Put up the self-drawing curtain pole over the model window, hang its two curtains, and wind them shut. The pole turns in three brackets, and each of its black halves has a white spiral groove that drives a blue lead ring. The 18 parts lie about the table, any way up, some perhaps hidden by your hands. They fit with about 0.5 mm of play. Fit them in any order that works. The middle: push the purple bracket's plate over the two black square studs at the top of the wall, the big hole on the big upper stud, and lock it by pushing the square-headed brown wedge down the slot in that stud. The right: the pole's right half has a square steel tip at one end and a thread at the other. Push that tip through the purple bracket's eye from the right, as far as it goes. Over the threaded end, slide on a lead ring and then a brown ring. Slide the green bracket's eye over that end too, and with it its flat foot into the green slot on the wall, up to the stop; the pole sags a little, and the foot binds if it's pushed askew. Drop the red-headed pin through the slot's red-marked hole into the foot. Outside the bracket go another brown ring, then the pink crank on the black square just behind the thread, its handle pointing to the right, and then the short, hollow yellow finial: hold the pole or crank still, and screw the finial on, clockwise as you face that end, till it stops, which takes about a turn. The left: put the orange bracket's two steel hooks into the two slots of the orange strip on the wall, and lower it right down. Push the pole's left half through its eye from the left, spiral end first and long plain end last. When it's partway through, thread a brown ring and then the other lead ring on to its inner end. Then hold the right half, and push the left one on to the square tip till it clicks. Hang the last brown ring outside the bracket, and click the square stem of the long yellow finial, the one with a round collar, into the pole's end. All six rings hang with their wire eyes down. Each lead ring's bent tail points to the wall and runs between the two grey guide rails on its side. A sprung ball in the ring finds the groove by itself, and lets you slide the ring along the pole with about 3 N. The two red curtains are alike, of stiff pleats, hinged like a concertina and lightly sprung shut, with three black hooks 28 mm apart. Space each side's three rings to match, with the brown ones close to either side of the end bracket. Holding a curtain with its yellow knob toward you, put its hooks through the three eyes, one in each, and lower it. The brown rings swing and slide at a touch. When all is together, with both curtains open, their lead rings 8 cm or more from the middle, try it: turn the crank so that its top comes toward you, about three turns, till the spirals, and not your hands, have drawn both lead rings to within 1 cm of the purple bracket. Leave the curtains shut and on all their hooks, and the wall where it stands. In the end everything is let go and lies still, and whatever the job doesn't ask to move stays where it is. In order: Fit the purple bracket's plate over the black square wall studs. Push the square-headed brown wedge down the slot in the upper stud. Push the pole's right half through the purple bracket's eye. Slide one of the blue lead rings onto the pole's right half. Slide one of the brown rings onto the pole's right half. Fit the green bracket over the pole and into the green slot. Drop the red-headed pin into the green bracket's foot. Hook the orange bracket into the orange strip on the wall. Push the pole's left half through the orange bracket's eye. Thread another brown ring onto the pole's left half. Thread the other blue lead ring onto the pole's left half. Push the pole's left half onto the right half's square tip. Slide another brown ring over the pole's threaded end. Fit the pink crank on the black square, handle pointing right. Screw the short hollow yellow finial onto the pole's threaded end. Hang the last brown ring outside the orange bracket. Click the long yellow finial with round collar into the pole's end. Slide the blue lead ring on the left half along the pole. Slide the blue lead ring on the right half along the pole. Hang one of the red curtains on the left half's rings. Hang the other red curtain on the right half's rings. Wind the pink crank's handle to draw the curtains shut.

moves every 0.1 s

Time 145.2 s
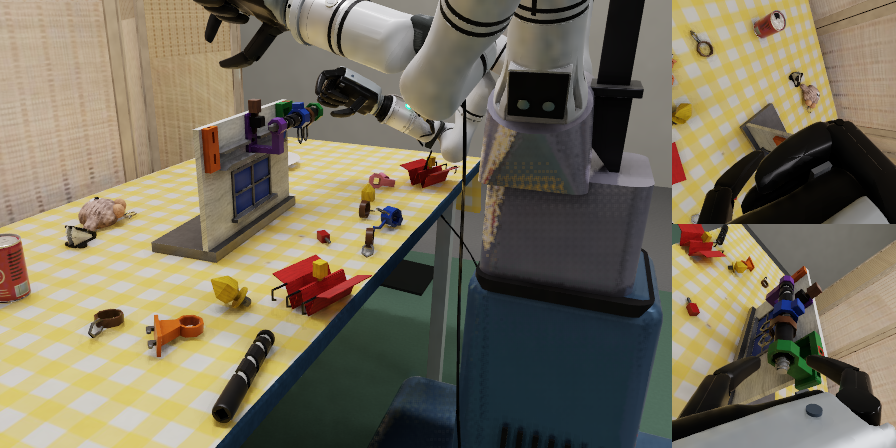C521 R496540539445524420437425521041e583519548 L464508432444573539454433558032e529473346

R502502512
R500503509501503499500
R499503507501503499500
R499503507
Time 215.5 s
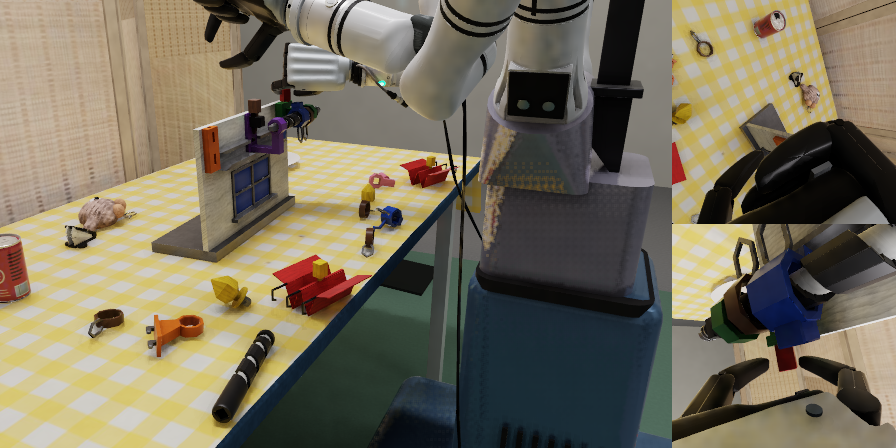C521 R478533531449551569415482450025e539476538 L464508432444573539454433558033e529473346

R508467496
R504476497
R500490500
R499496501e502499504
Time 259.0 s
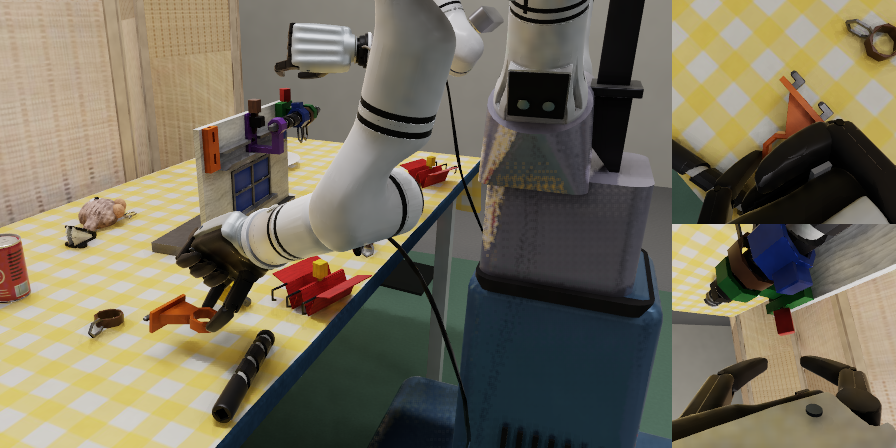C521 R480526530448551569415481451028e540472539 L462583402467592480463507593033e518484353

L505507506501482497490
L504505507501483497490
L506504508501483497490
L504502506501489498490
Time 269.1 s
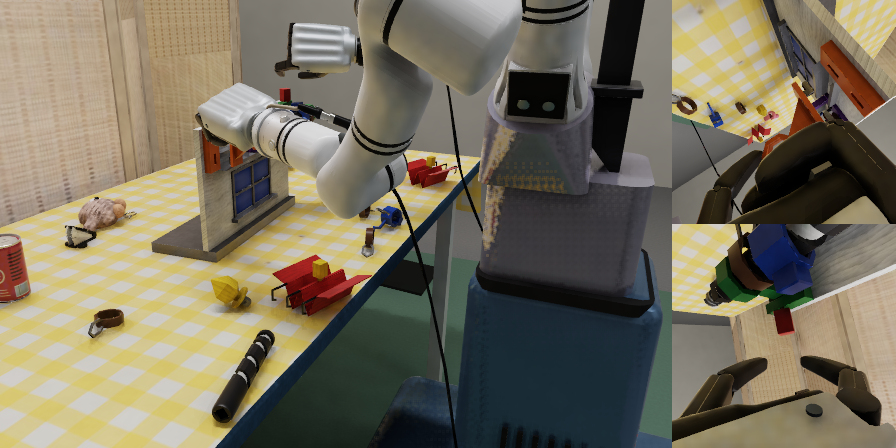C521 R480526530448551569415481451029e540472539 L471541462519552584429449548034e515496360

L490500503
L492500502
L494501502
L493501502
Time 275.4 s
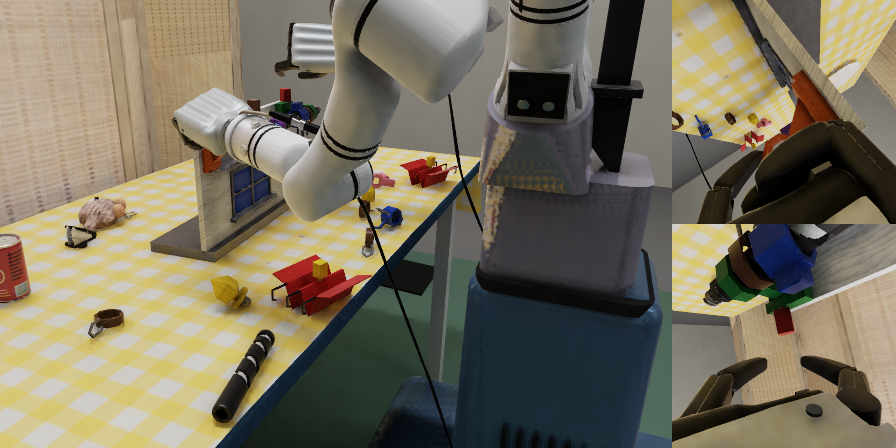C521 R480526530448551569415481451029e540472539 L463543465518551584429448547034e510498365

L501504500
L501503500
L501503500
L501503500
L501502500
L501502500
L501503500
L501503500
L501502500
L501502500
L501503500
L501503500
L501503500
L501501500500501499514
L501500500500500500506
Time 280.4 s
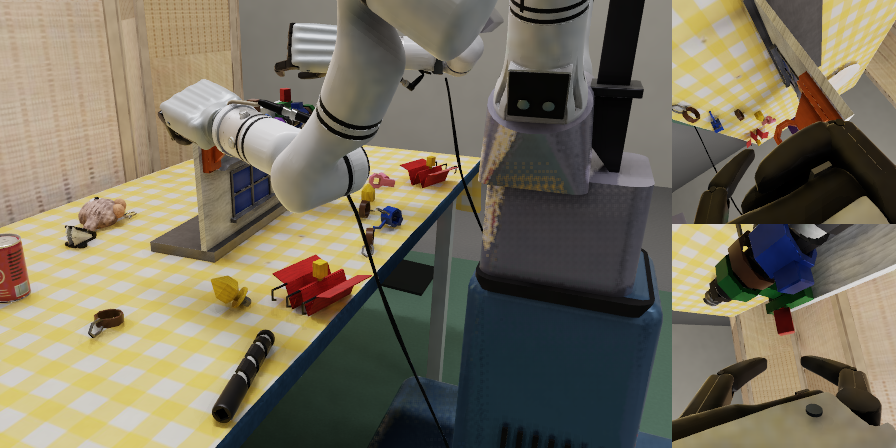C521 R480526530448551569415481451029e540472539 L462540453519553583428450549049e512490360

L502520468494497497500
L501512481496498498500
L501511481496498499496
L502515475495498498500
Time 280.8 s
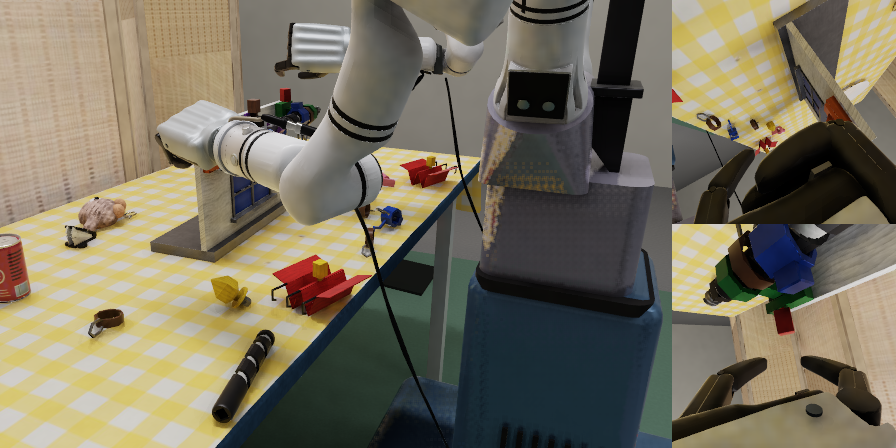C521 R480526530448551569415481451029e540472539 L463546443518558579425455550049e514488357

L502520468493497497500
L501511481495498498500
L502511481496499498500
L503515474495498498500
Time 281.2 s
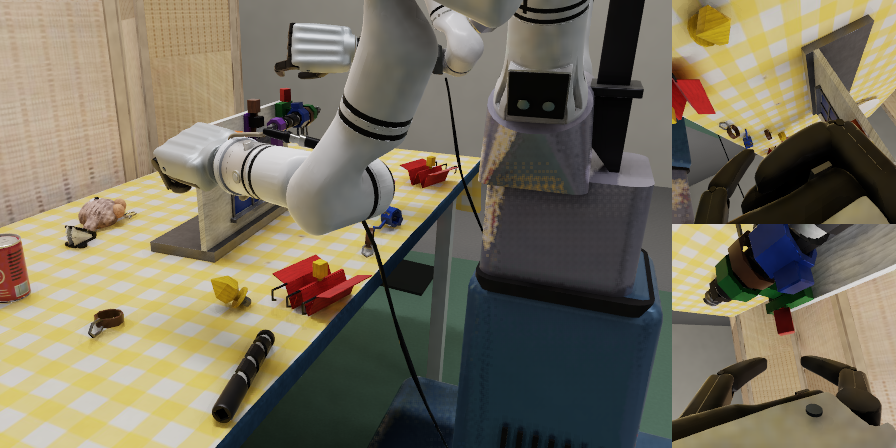C521 R480526530448551569415481451029e540472539 L464552434518563575423462551049e516485355

L503520467493497497500
L502510481496498498500
L502510480495498499496
L503514474494498498500
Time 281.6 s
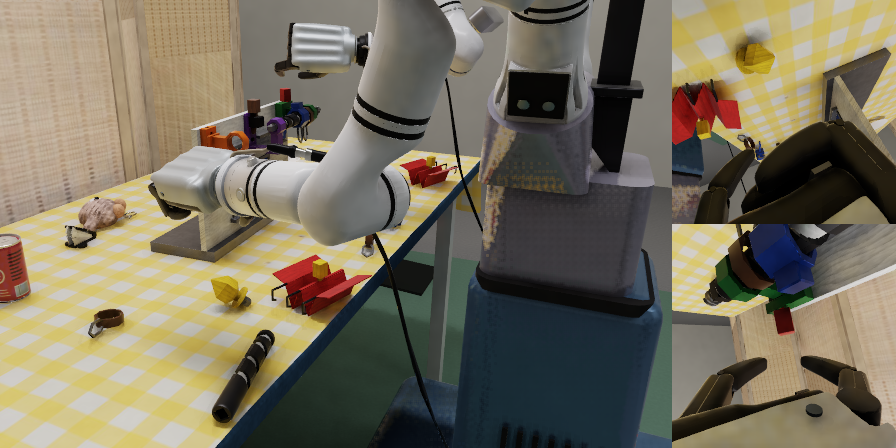C521 R480526530448551569415481451029e540472539 L465558424518568571420468551048e519484353

L504519467493497497500
L502510481496498498500
L502510481496499498500
L503514474494498497500
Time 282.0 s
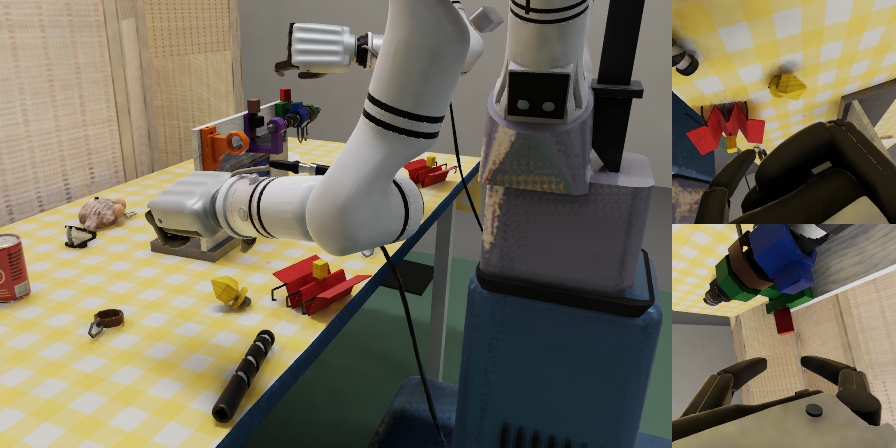C521 R480526530448551569415481451029e540472539 L466563414519572566418475551047e520482351

L504518466492497497500
L503510480495498498500
L503510480495498498500
L504513474494498497500
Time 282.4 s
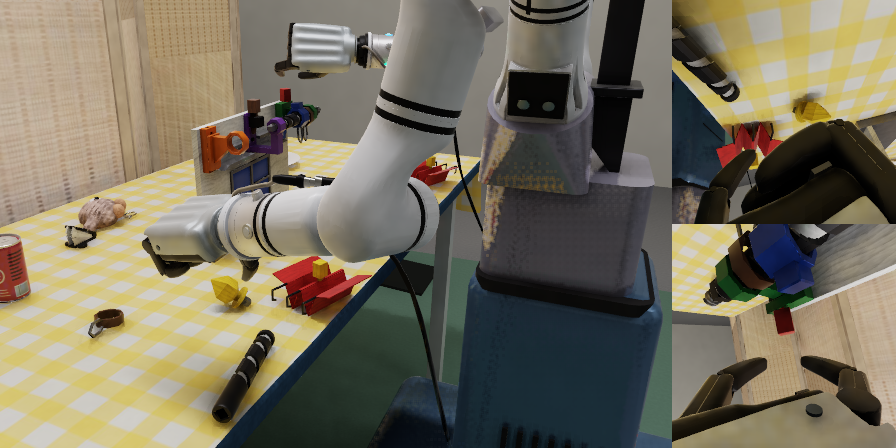C521 R480526530448551569415481451029e540472539 L468568405520577561415482550047e521481350

L505518466492497497500
L503510480495498498500
L504510480496498498500
L505513473494497497500
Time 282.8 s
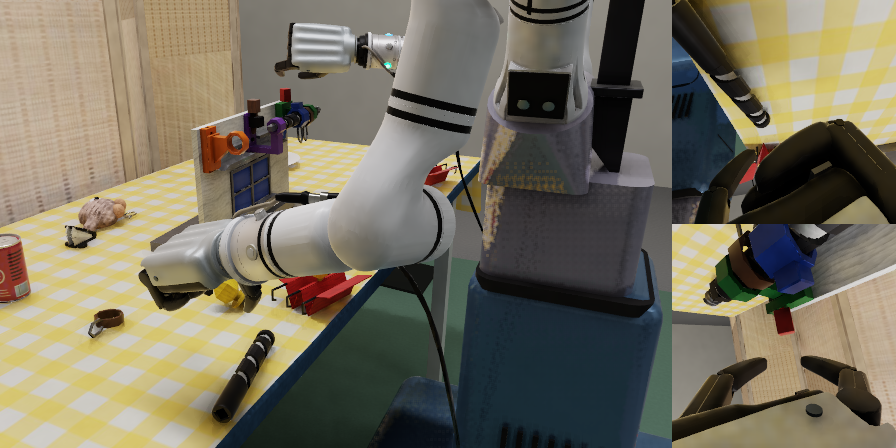C521 R480526530448551569415481451029e540472539 L470573394520581555413489548047e523480350

L506516470493497497500
L503509480496498498500
L502507484496498498500
L503508485496499498500
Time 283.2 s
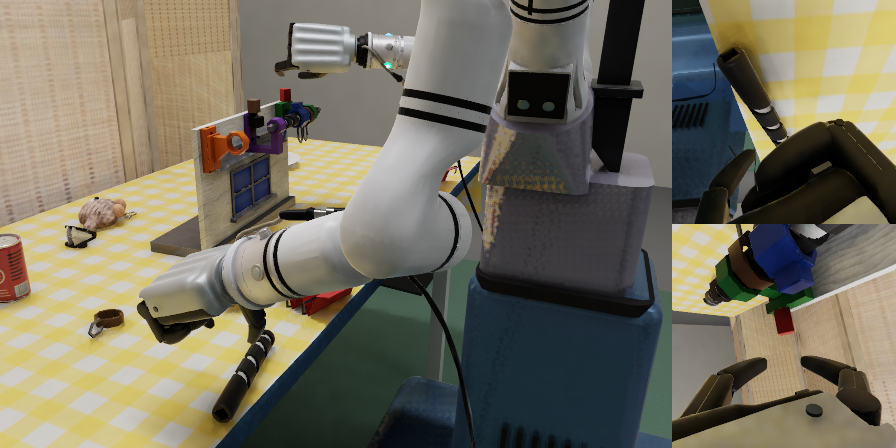C521 R480526530448551569415481451029e540472539 L471577386522584550412495547047e524480349

L503508484496498499500
L502506487497499499500
L502505490498499499500
L501504492
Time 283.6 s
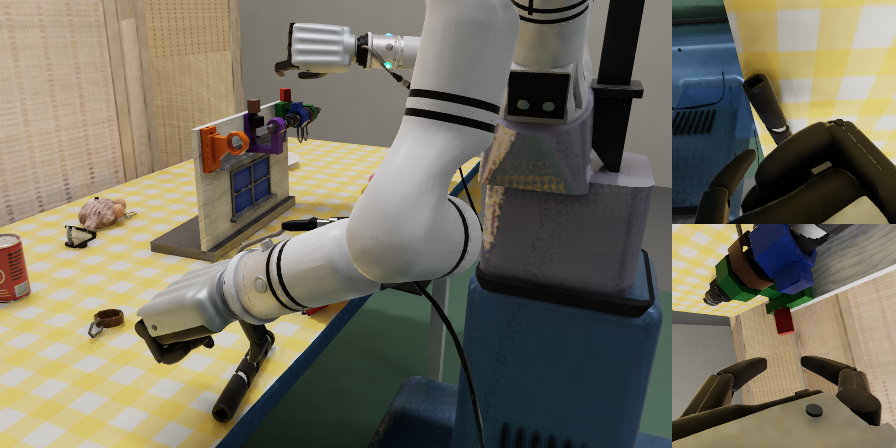C521 R480526530448551569415481451029e540472539 L472580381522586547411498545047e524480349

L501504494498499499500
L501504494
L501503493499499499500
L501503493499499499500
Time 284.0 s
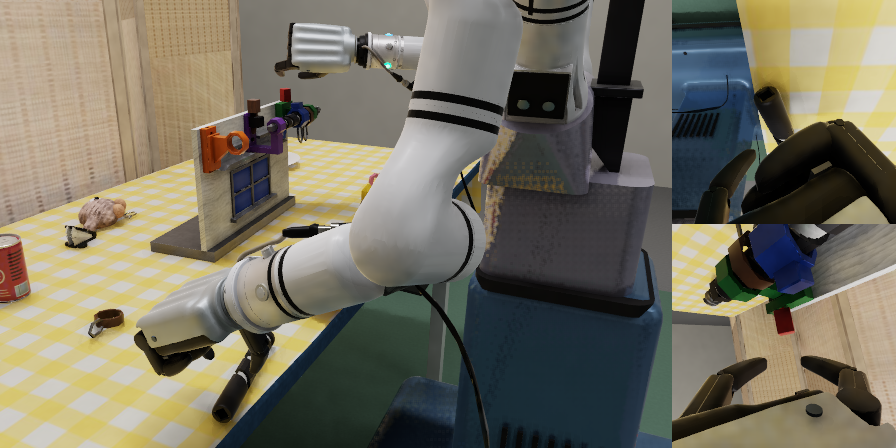C521 R480526530448551569415481451029e540472539 L473581378523586545410500544047e525481349

L501502497
hold
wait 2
L502508504500500501500
L504515507500500503500
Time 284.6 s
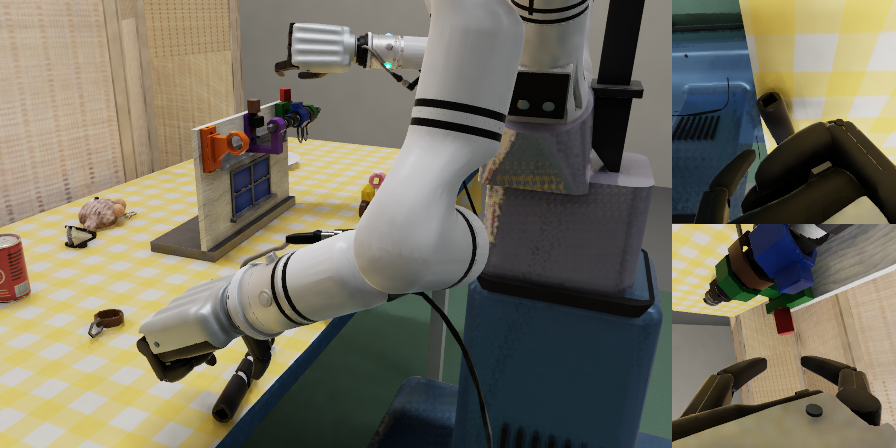C521 R480526530448551569415481451029e540472539 L473583378522587544410500545046e525483349

L504516509501500503500
L503515509502500503500
L501511507
L502509506
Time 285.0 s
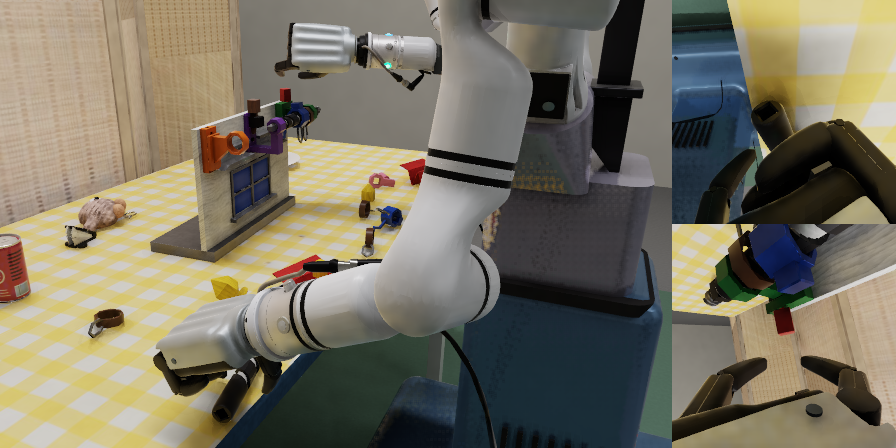C521 R480526530448551569415481451029e540472539 L475589381519587546411497545046e527490350

L500505504500500501484
L500503503500499501484
L499501501500499500470
L500500501500500500475
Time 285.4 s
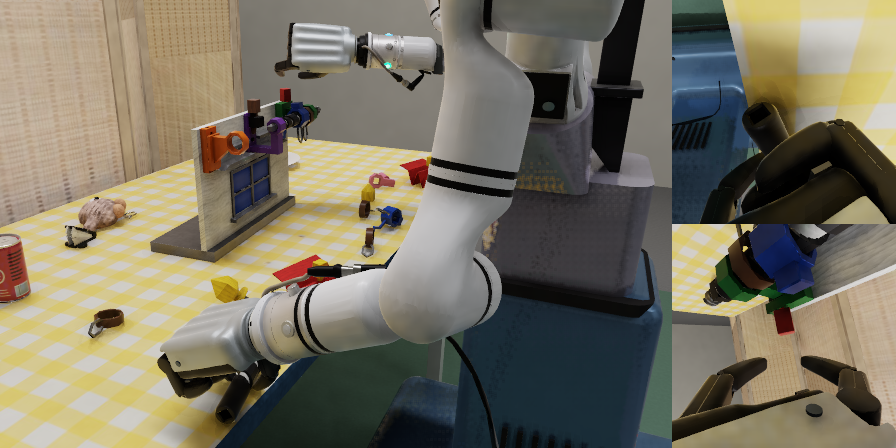C521 R480526530448551569415481451029e540472539 L475590382519587546410496544021e528491350

L499500500500500500484
L499500500500500500484
L499500500500500500484
L499496500
L499493500
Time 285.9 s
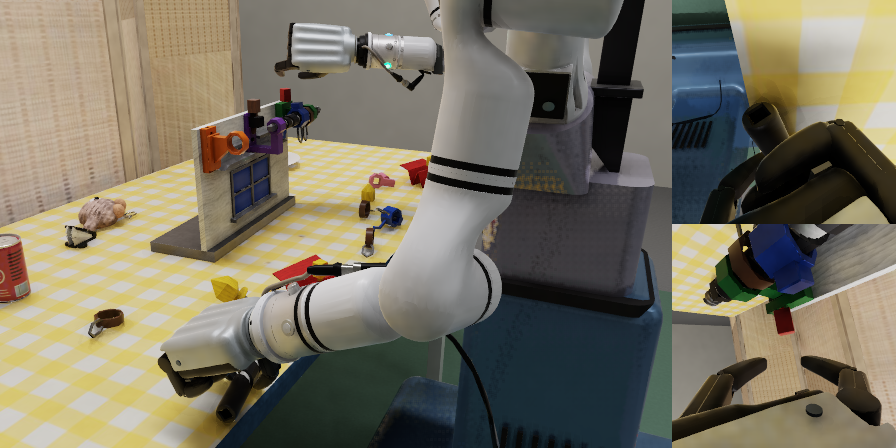C521 R480526530448551569415481451029e540472539 L476590382519587546410496544021e527490350

L499485500
L498479500
L497475499
L498475498
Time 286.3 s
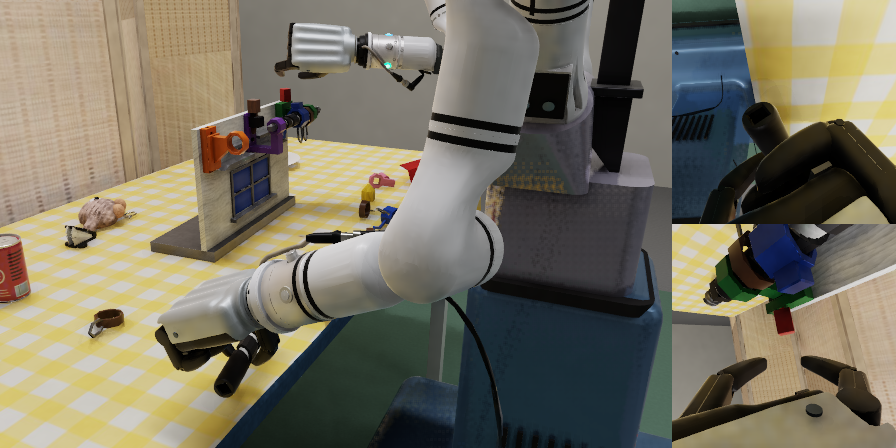C521 R480526530448551569415481451029e540472539 L475582383519587546411496545021e527483348

L499484498
L499494498
hold
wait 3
L493493511502501504490
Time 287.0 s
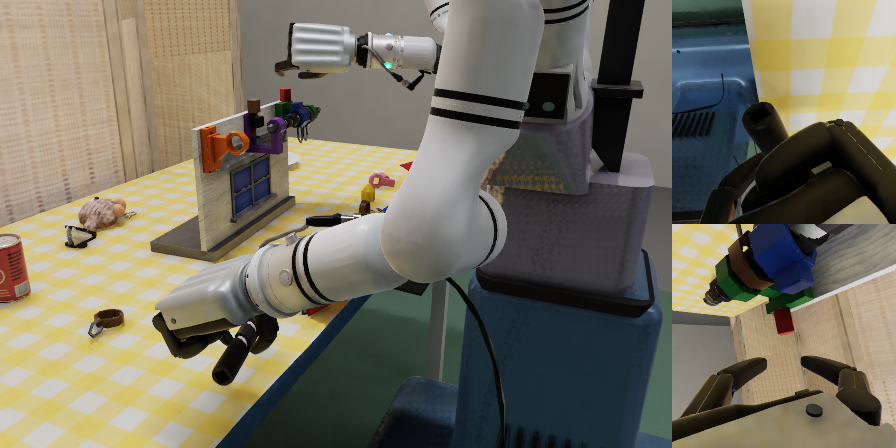C521 R480526530448551569415481451029e540472539 L475579383518587545411495545021e527479347

L487486524503503508490
L485482531505504509490
L486482532505503509490
L486482531504503510490
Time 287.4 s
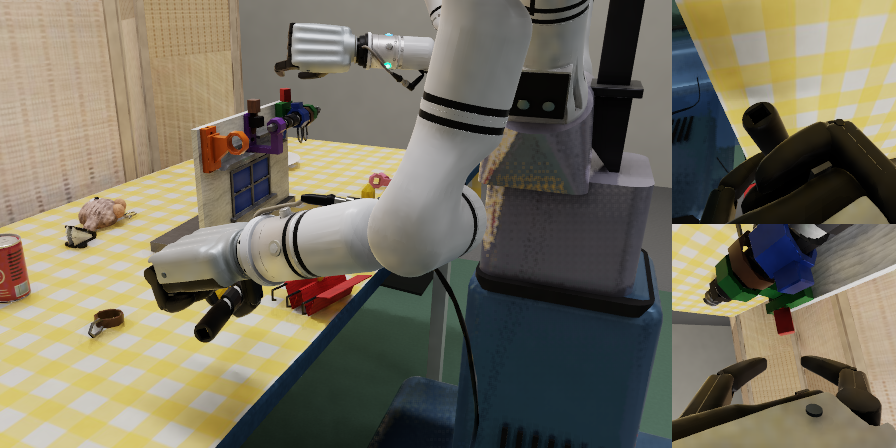C521 R480526530448551569415481451029e540472539 L469572394509587548414482548021e527481348

L487482532505503509490
L487482531504503509490
L488482532504503509490
L488481532504503509490
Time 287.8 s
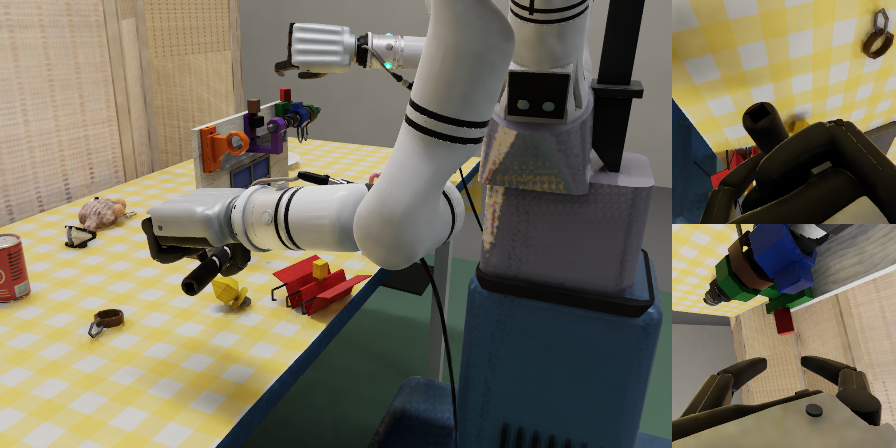C521 R480526530448551569415481451029e540472539 L464565406500585552420469551021e525483349

L486477538505504511490
L484473543505504512490
L484470546505503513490
L484470546505503513490
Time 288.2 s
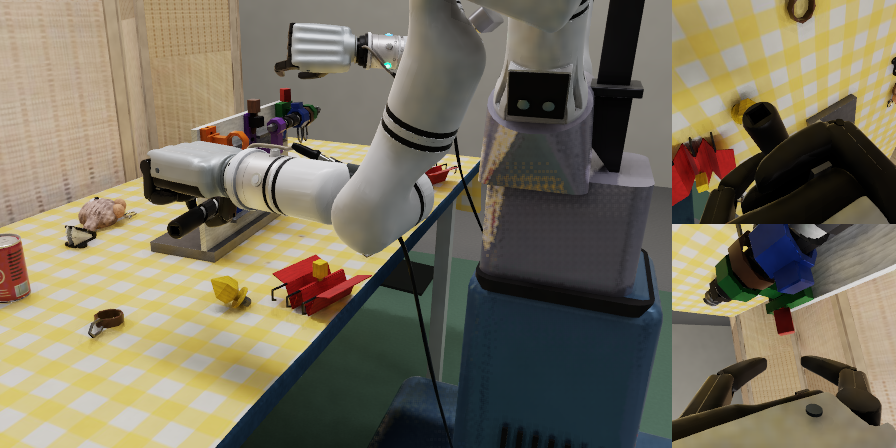C521 R480526530448551569415481451029e540472539 L458555422487582556429452553021e523487351

L486470546505503512490
L487469546505503512490
L494479533504502507490
L499491519503501503490
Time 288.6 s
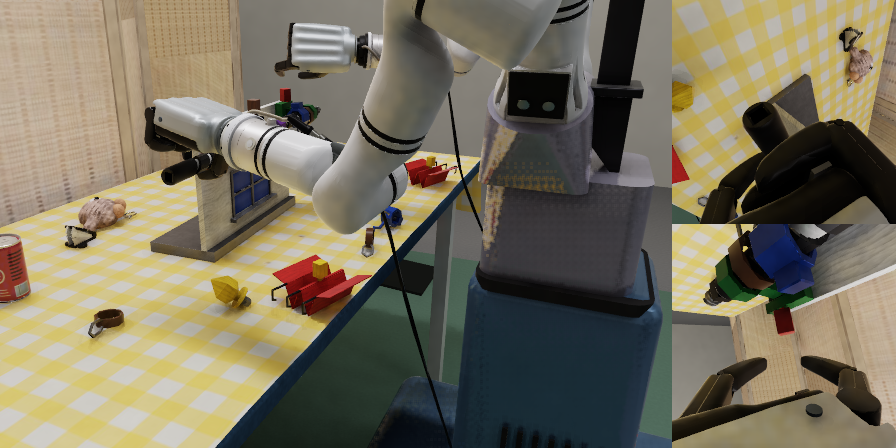C521 R480526530448551569415481451029e540472539 L454545437478577560438441552021e519492355

L500498510
L501497509
L501497508500501501490
L501497509
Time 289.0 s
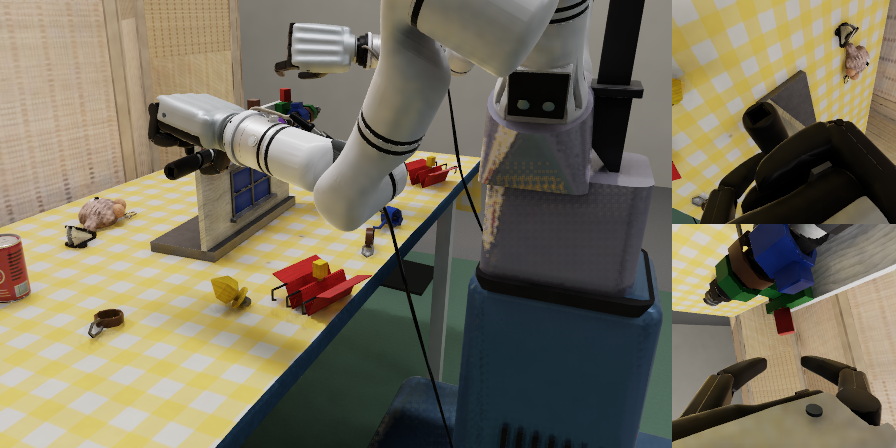C521 R480526530448551569415481451029e540472539 L454544439477576561439440552021e519493355

L501498509
L501498506
L501499503
L500499502
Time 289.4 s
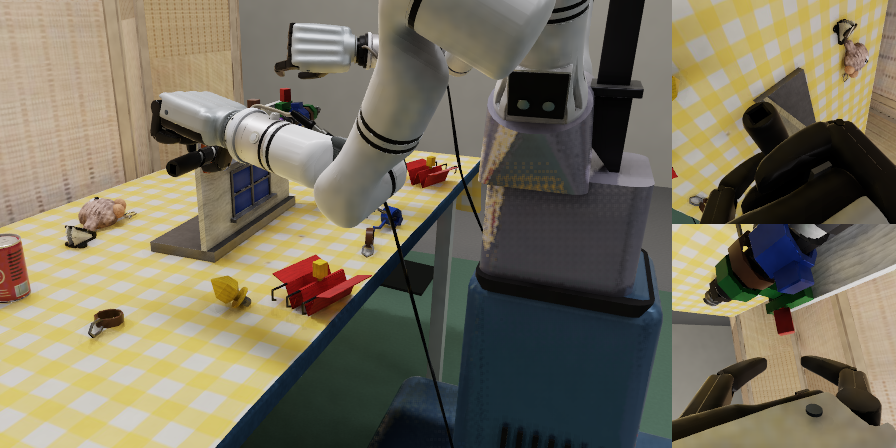C521 R480526530448551569415481451030e540472539 L454544441477576561440440552021e519493356

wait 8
L501500502
L502500505500499500490
L503500506
L504500506
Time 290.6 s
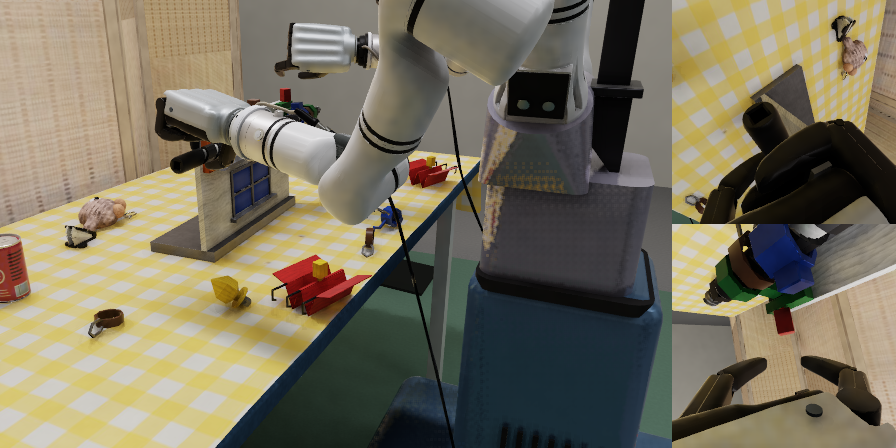C521 R480526530448551569415481451030e540472539 L455544443477576561440440552021e519494356

L503500505
L502500506
L502500504
L502500502
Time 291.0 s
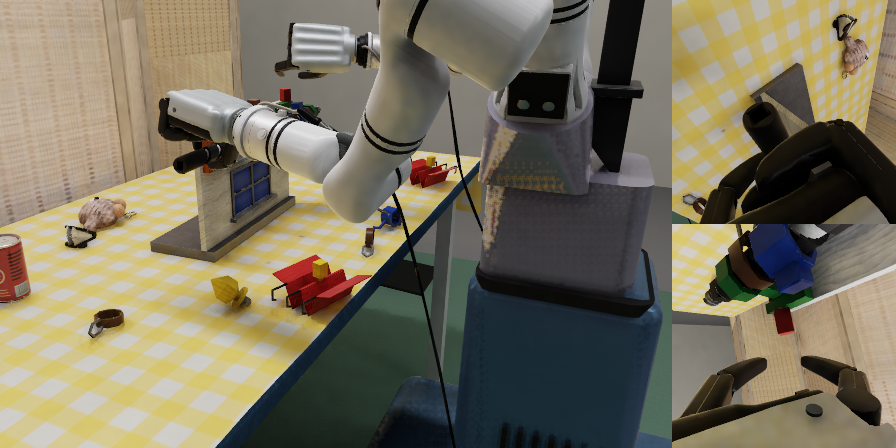C521 R480526530448551569415481451030e540472539 L455544445476576560439440552021e519495357

L501499502
L501499502
L501499501
L501499501
L501499501
L501499501
L501499501
L501499501
L501499501
L501499501
hold
L503499507
L506499513
L506500516
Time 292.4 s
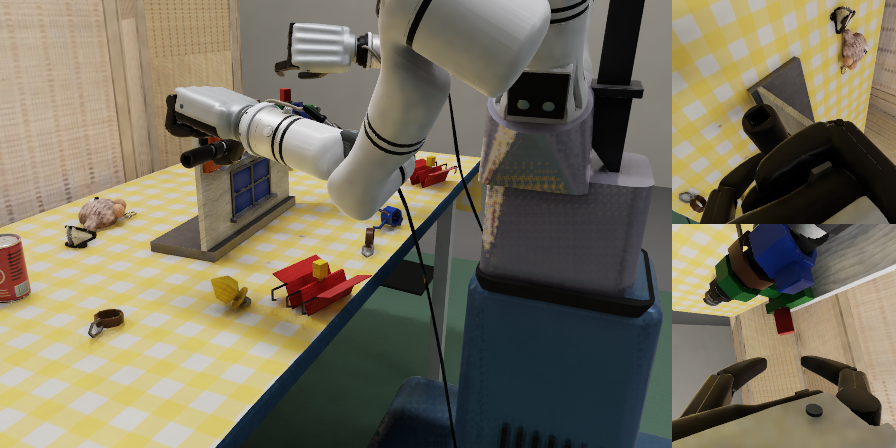C521 R480526530448551569415481451030e540472539 L457543448476576561440440552021e519497358

L505502515
L505502514
L504502514
L504502513
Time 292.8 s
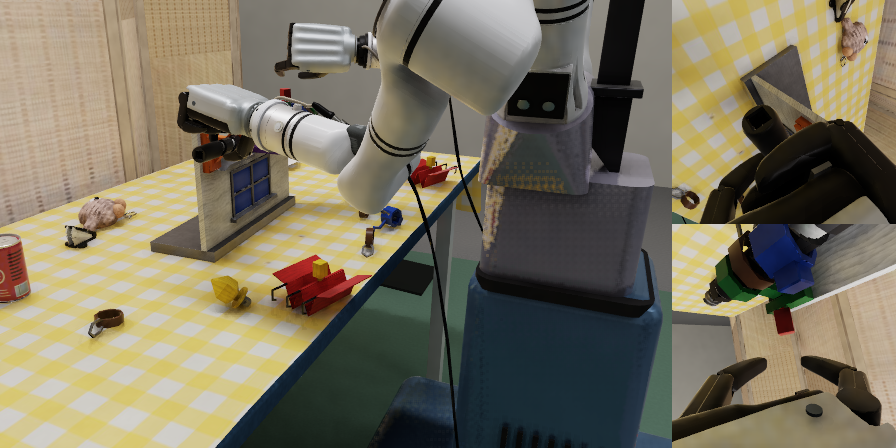C521 R480526530448551569415481451030e540472539 L459544454476576561440440552021e518500360

L504501511
L503501509
L501501505
L501501505
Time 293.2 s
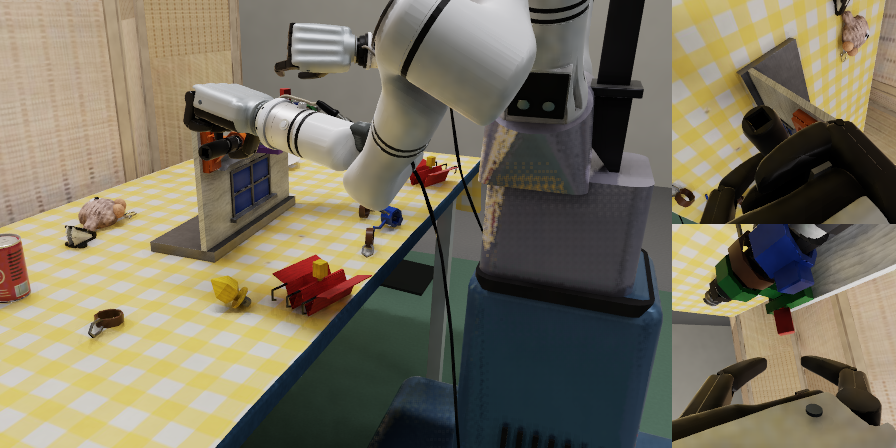C521 R480526530448551569415481451030e540472539 L460544457476576561439440552021e518502361

L502501506
L503501507
L503501508
L502501506
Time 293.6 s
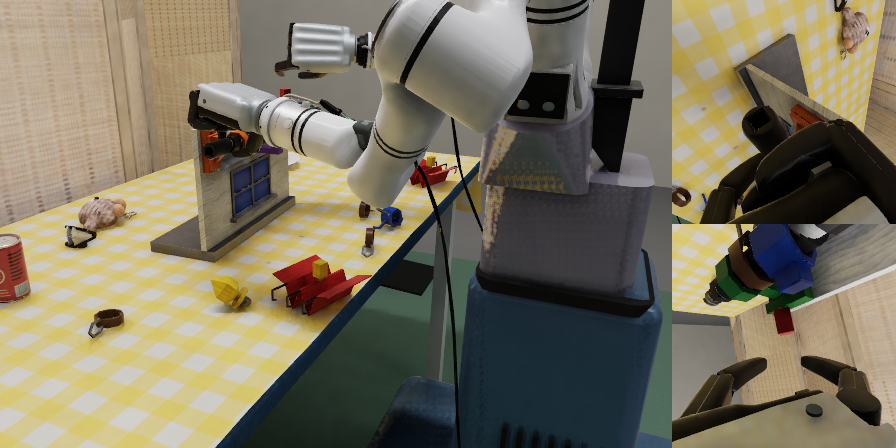C521 R480526530448551569415481451030e540472539 L461544459476576560439440552021e518504362

L501501504
L501500502
hold
hold
